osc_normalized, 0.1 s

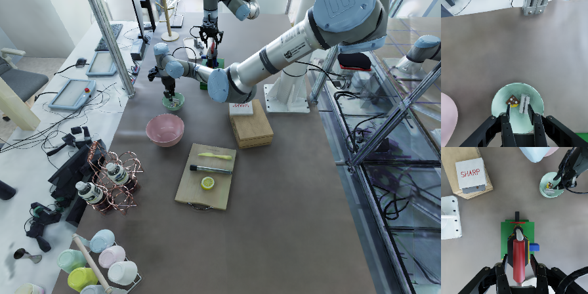R 470 -166 255, -1 0 -100, 99 -14 -1, 54. L 703 80 75, 0 -1 -100, -14 -99 1, 44. Camera 397 1114 1000, 1 -59 -81, -100 -2 1

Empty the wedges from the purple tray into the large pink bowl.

[-0.014, -0.042, 0.085, 0.000, 0.000, 0.000, -0.24, -0.015, -0.020, 0.054, -0.020, -0.006, -0.049, 0.00]
